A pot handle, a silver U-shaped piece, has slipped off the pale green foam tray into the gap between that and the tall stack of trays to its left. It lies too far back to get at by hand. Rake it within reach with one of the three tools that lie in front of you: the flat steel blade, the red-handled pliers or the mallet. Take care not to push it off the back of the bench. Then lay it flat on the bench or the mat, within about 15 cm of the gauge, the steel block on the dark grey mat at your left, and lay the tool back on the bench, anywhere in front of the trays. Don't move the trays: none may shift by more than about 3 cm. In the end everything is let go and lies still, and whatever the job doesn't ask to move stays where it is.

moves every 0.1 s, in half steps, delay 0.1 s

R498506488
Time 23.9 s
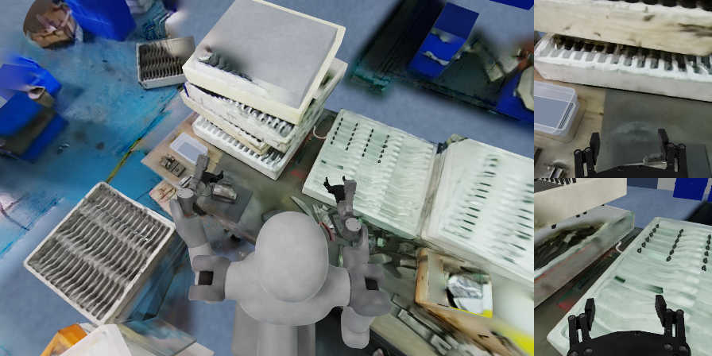C566 R578781373493528596600499508072e580771229 L441780383525558578595502468071e446775264

R496512478
R492528449500496500500
R490540425500494500500e514460422
R487556399499494504500e515442404
R478560384497492507500
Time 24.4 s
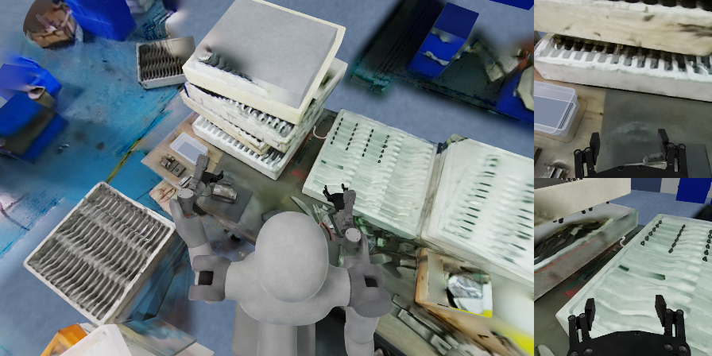C566 R577785362490525596599500510071e580766218 L441780383525558578595502468071e446775264

R468556374494490513500
R464544372492490520500
R473548375486490515500
R479552376483490509500
R498566389479488494500e526426452
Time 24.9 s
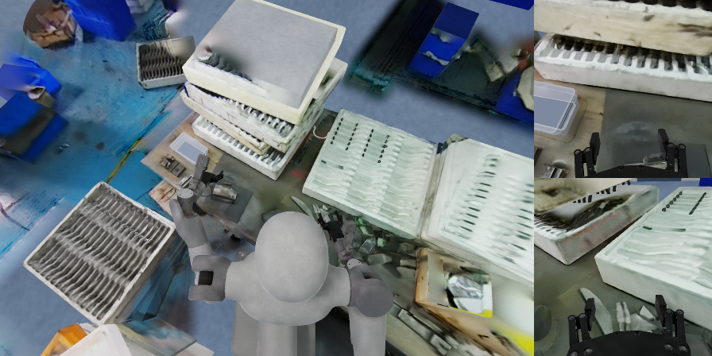C566 R569796333478527594597512519071e580748197 L441780383525558578595502468071e446775264

R516578401476488480500e531440470
R521568425480490477500
R520556441484492481500
R513538463490494488500
R510524476493496493500
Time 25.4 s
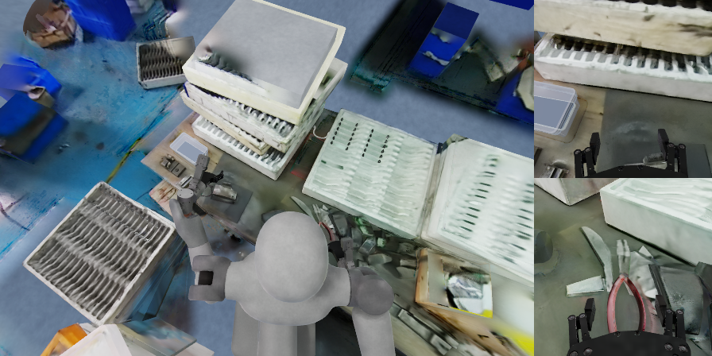C566 R572811314476544586596502526071e585736190 L441780383525558578595502468071e446775264

R504510487
R503506493
R502504498
hold
hold
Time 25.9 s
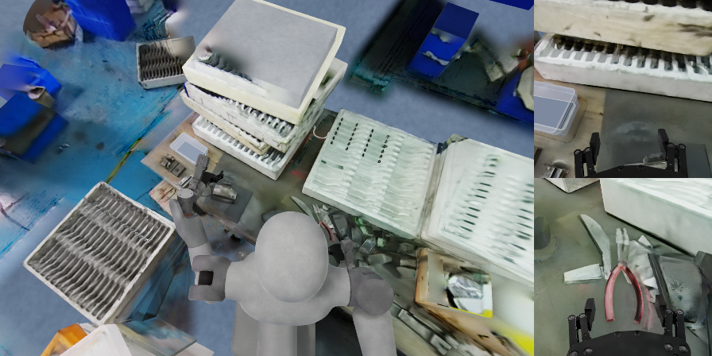C566 R573813311476547585596501527071e585735190 L441780383525558578595502468071e446775264

hold
R499514504500504498500
R496526511500506498500
R491542518500508502500
R492554522502510502500
R495542517502506500500
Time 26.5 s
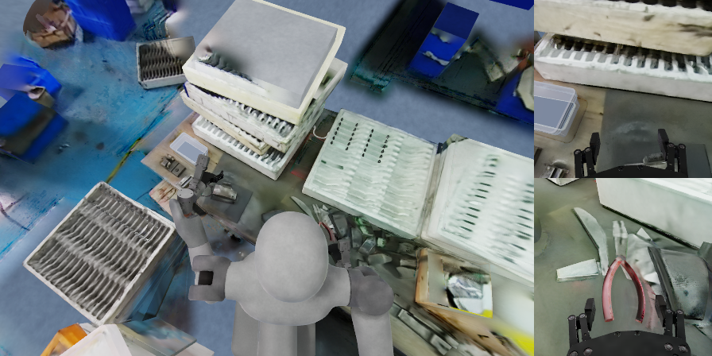C566 R572820313480547586597500523071e583739192 L441780383525558578595502468071e446775264

R498526509
R499512504
R498504502
hold
hold
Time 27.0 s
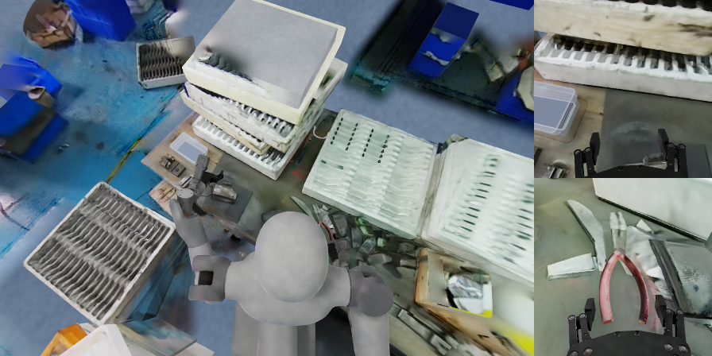C566 R572825315481547586598499522071e582744194 L441780383525558578595502468071e446775264

hold
R500500500500502502460
R500500500500502502460
R500500500500500500460
R500500500500500500460
R500500500500500500460
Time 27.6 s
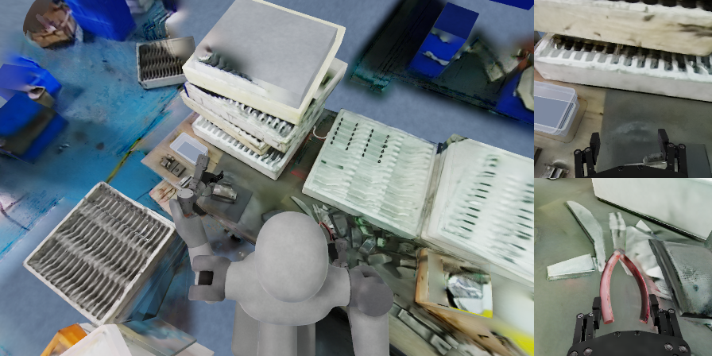C566 R572825315481547586598500521056e581744194 L441780383525558578595502468071e446775264

R500500500500500500460
R500486500
R500472500
R484448511504500511490
R469432520508502523490
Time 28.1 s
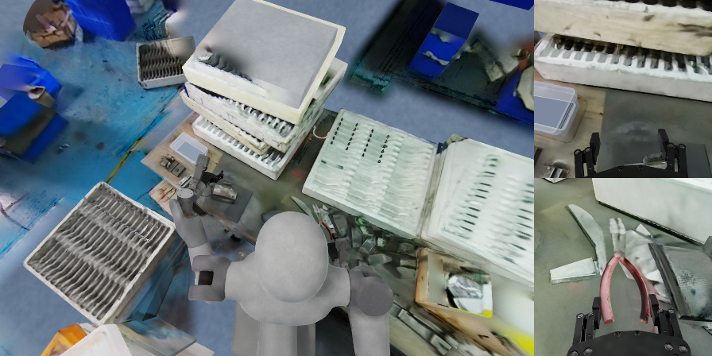C566 R571821315481547586598502521056e581743194 L441780383525558578595502468071e446775264

R448422536513504536490
R433420545517506548490
R437420575513508546490
R449424599504512544490e487556537
R464428621499516537490e488574557
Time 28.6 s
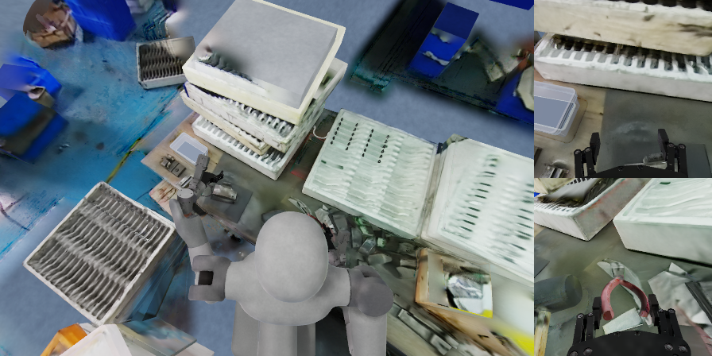C566 R558804327472532591592535516056e577747196 L441780383525558578595502468071e446775264

R471438627496516531490
R481440636493516528490
R486442641488518525490e475590617
R492444644488518523490e477584637
R492448644488514521490
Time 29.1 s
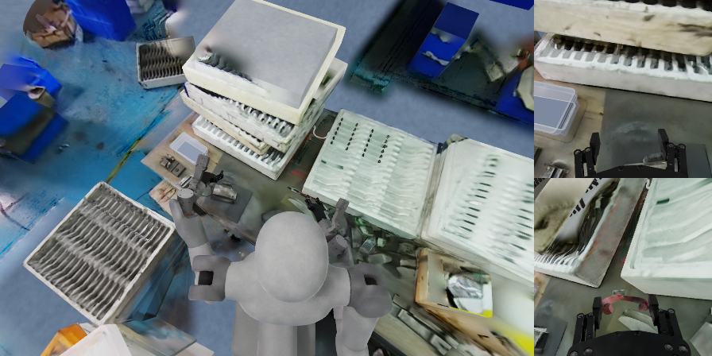C566 R553795358479538590581558494055e571766218 L441780383525558578595502468071e446775264

R497450645486518521490
R501450646484522523490e449532672
R499462592493512516490e493514607 Le500500500
R499472537505502503460e521506539 Le500500500
R507492558490510510476
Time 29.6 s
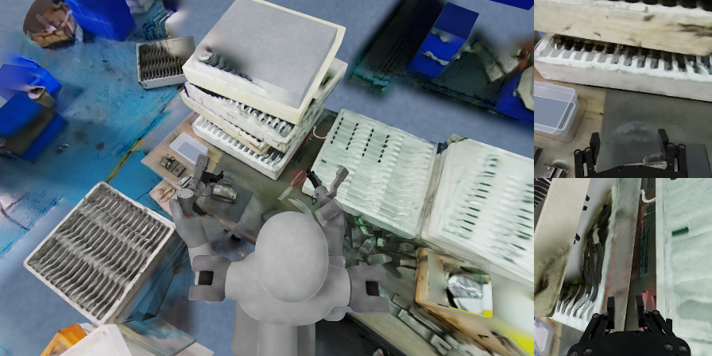C566 R552787386484546587569568477017e562776250 L441780383525558578595502468071e446775264

R506498552488508510490e498500567 Le500500500
R500500500500500500500
R500500500500500500500
R496498509
R495484515
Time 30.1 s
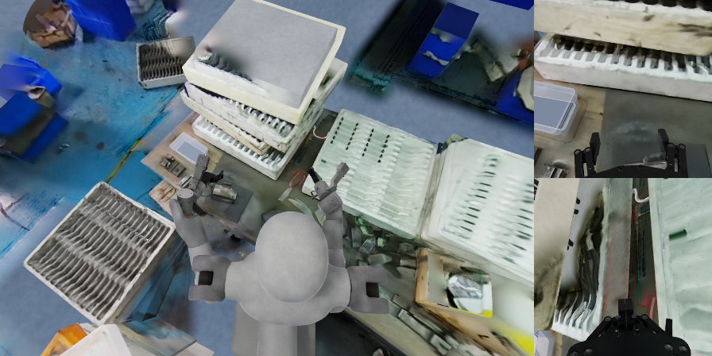C566 R553788391485550585565570471000e563776257 L441780383525558578595502468071e446775264

hold
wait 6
R489502496497498494514
R480506493496496491507
R459512485490490479511e533502512
R443522478484484468506e541502521
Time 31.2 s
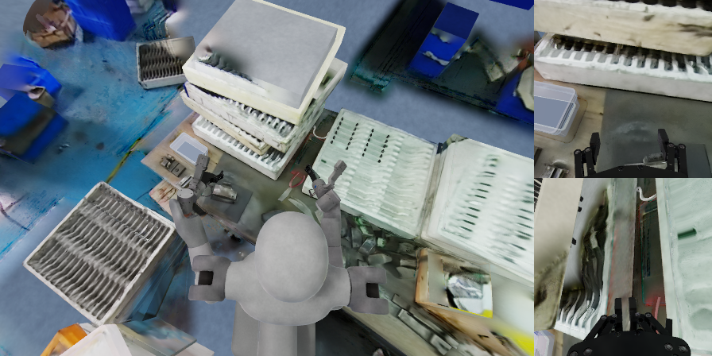C566 R549788391485553583569566470008e563776259 L441780383525558578595502468071e446775264

R437530469482484461517
R435540457481488461513
R434554453481488461519e508498519
R443562456481488461512e515498526
R467572467482486457517
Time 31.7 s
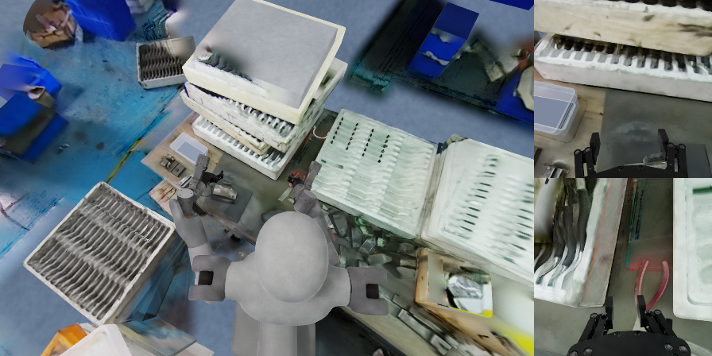C566 R534800381498571571589533470031e566776263 L441780383525558578595502468071e446775264

R477578476484486456511
R485580483488492466512
R487576486489496476507
R495562493492502487500e500496522
R497546496495506497500e506496519
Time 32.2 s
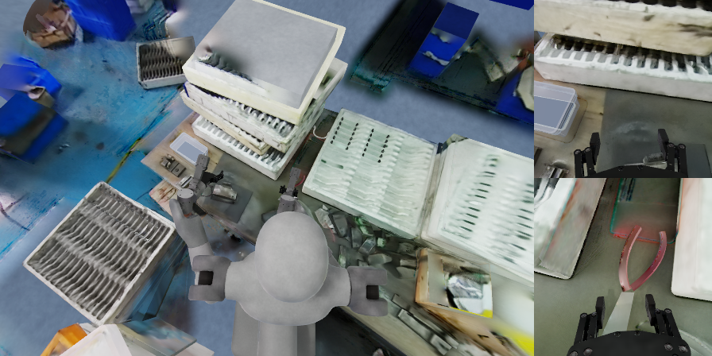C566 R529819375515577561597502474049e565775268 L441780383525558578595502468071e446775264

R504528501
R502522500
R502512502
R502504502
hold
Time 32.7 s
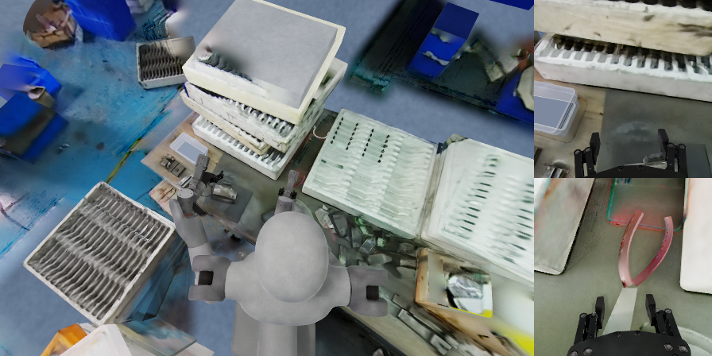C566 R529826375517578560596501472050e566774271 L441780383525558578595502468071e446775264

hold
hold
R502498500502500498460
R502500500502500500460
R502500500500500500462
R500502498500500500479
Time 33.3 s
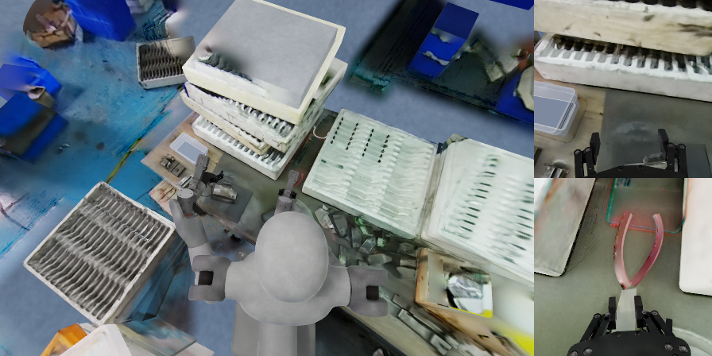C566 R529825375517577561596500472020e566775271 L441780383525558578595502468071e446775264

R500502498500500500481
R500502498500500500482
R500502498500500500482
R500486498
R500472498
R495430495506492501490
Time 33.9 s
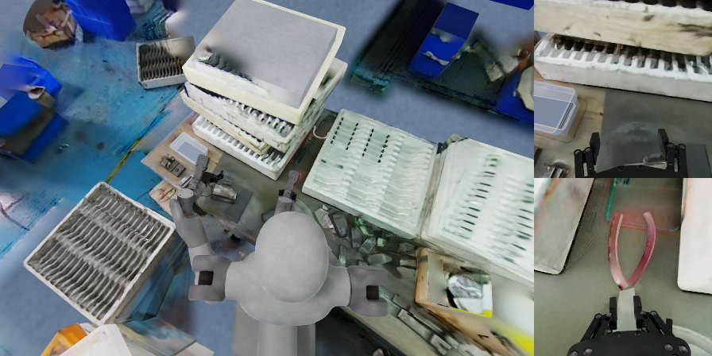C566 R529824374518578560596500472019e567775270 L441780383525558578595502468071e446775264

R490400488510482500490
R488388468518466501490
R489386451525456502490
R500424425518450499490
R507460407514446497490
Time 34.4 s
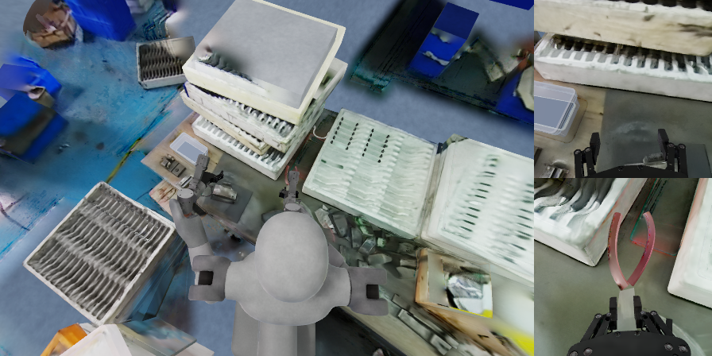C566 R526800366499569572600502500019e580774262 L441780383525558578595502468071e446775264

R524506390505448495490
R539534383501450494490e665422437
R571546391497462493490
R597548400492474491490
R620544421490484490490
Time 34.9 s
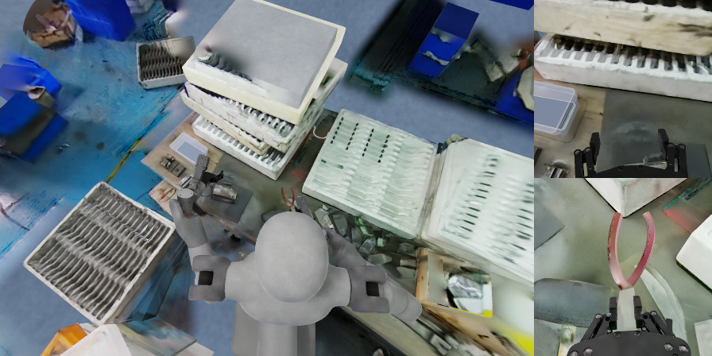C566 R533803339469568567591502541019e617758248 L441780383525558578595502468071e446775264

R628540431490492490490
R629534441490496490490
R626534444488498490490
R608528456490500492490
R589524463493498493490
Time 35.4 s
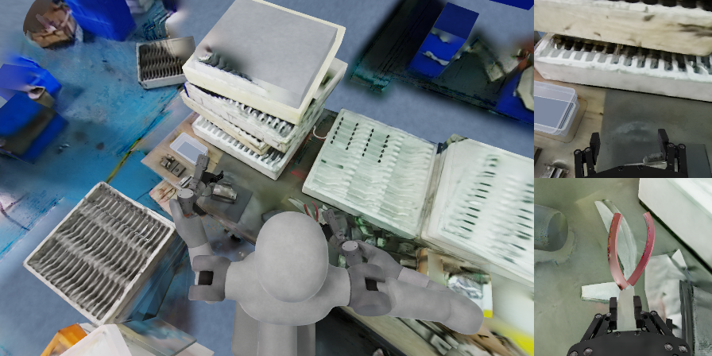C566 R563812324470575559589501545019e639724243 L441780383525558578595502468071e446775264

R558514475495498495490
R540508484
R515500495
R504500497
hold
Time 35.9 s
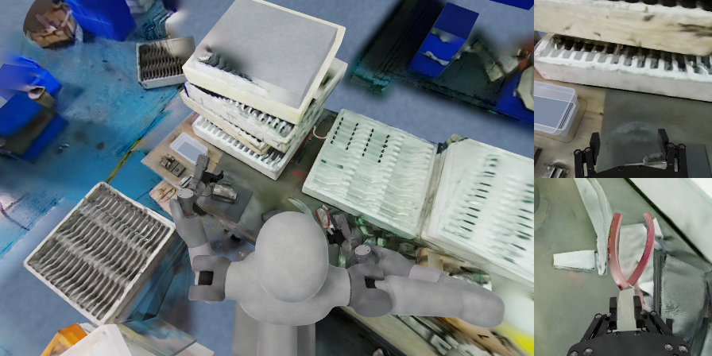C566 R575815319472578556589499545019e642710248 L441780383525558578595502468071e446775264

R496498503
R497496505
R499496504
R498496502
R498498502
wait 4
R498510500500506500490
R498522500498510500490
R493540497498514502490
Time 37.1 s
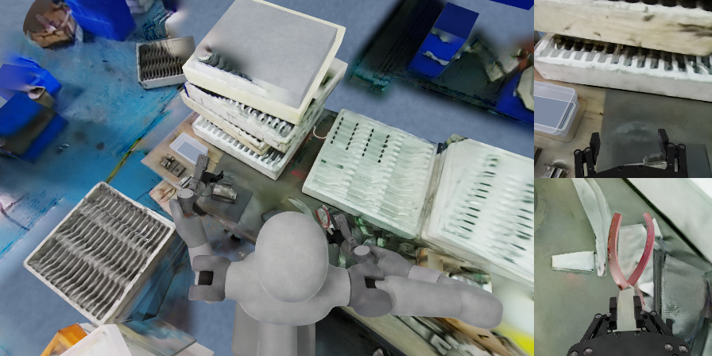C566 R574817319473578557590499543019e642712246 L441780383525558578595502468071e446775264

R494550499500516500490
R493542495498510502490
R494526499
R500512500500500500515
R499506496500500500515
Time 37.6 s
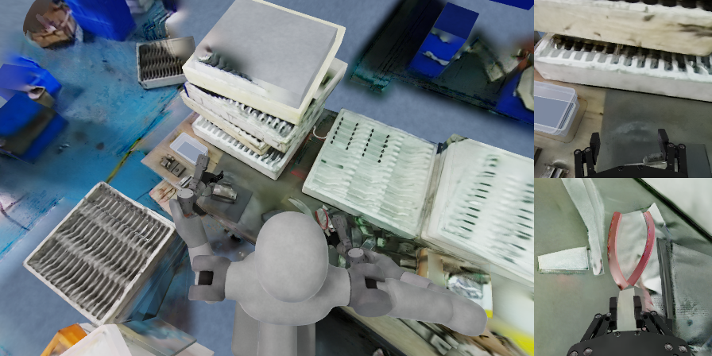C566 R573825320477577559593500536020e639724241 L441780383525558578595502468071e446775264

R501504494498500500512
R501504494
R501504494
R501504496
R501504496
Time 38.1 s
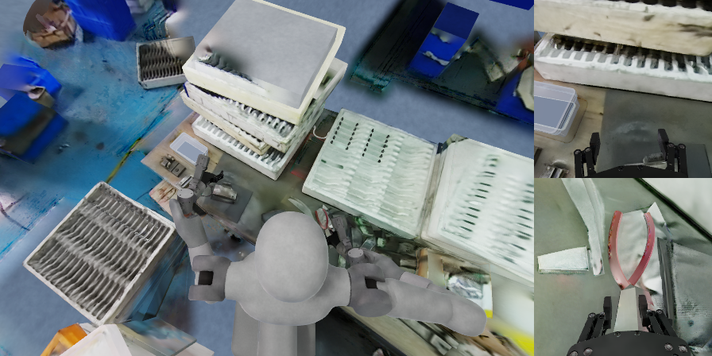C566 R573825319477577559593500536032e639724241 L441780383525558578595502468071e446775264

R503500493506504501500
R502498489513508502500
R504500477524516508508
R505498471535524512508
R507508460530524511505
R504510465524520510500
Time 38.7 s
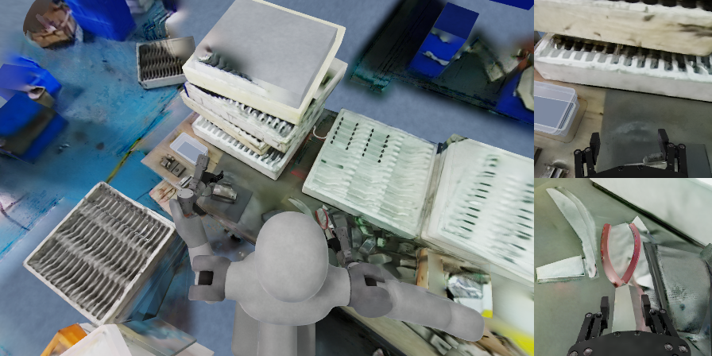C566 R575823317482560578597498524039e637727236 L441780383525558578595502468071e446775264

R502514479515512505500
R500516488507506503500
R499508496
R500502498
hold
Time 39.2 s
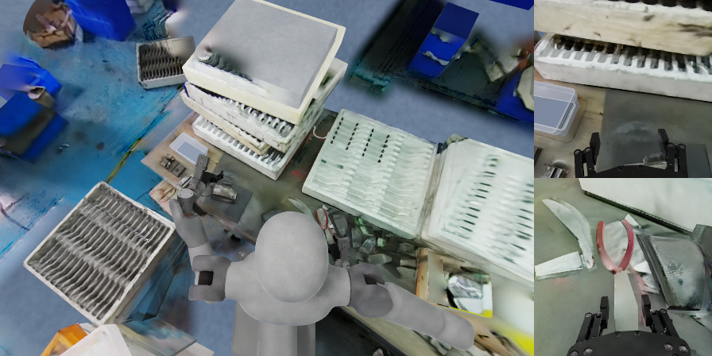C566 R575825314486551585599500516039e633733230 L441780383525558578595502468071e446775264

hold
R500500498500500500461
R500500500500500500461
R500500500500500500474
R500500500500500500477
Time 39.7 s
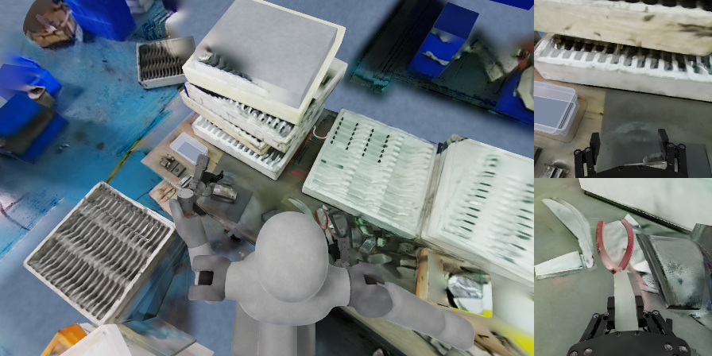C566 R576825314486551585599500516024e633732230 L441780383525558578595502468071e446775264

R500500500500500500477
R500500500500500500477
R500488500
R500478500
R495452505499500508490
R489432508499502516490
R478434514500502533490
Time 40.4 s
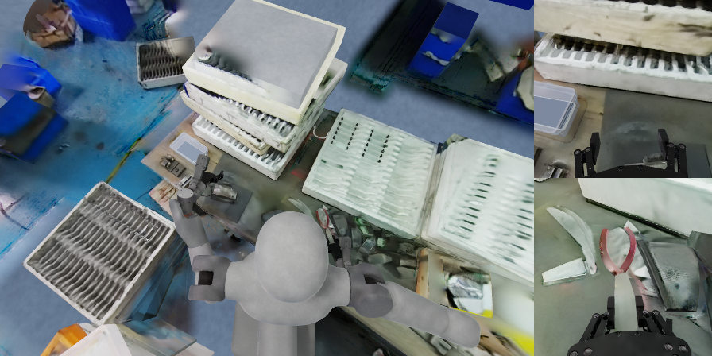C566 R575819314485552584599504515024e635728232 L441780383525558578595502468071e446775264

R470446516500502545490
R471448520501502547490
R470448522499504547490
R470448522499504547490
R468446524501502547490
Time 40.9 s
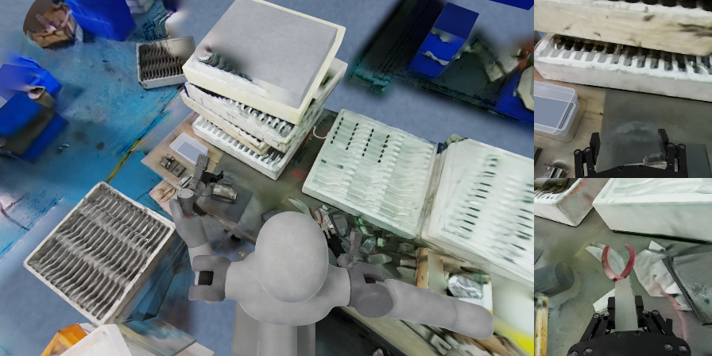C566 R567805317468544584589544510023e639720238 L441780383525558578595502468071e446775264

R474452523501502540490
R477458520502502534490
R485468515502502522490
R490476512503502516490
R494486509501500508490
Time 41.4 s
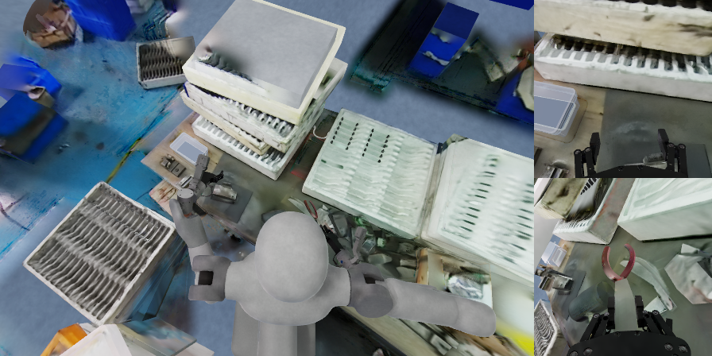C566 R562797321458534584572569508023e640718239 L441780383525558578595502468071e446775264

R499492506
R499494506
R499494504
R499494504
R499494504
R499494504
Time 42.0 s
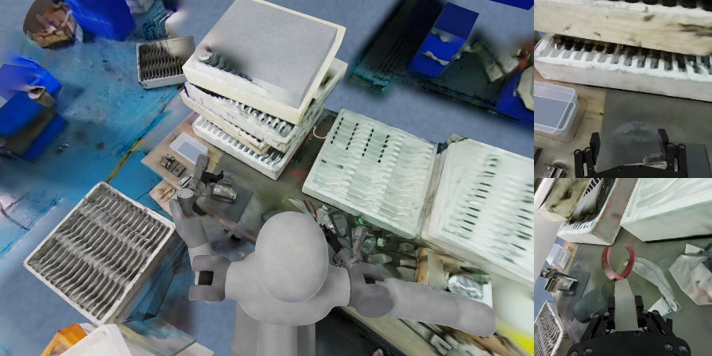C566 R561796321458533584571570508023e640718240 L441780383525558578595502468071e446775264

R498496502
hold
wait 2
R498492513499504508490
R494484523497508515490
R489468549493516530490
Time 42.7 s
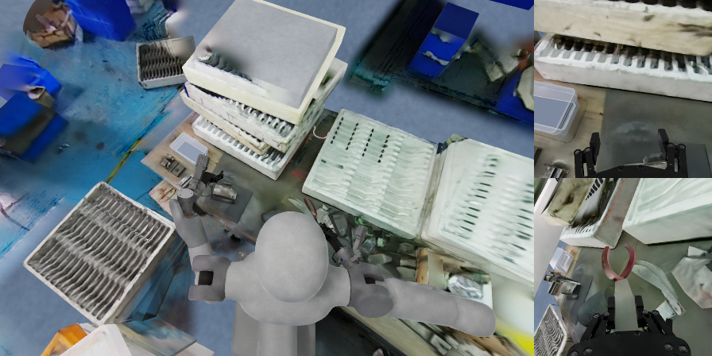C566 R561794323458532585568573506023e640720239 L441780383525558578595502468071e446775264

R483452570492522542490
R478440600502522544490
R475436617512518543490
R481440630518516533490
R484446635521512525490
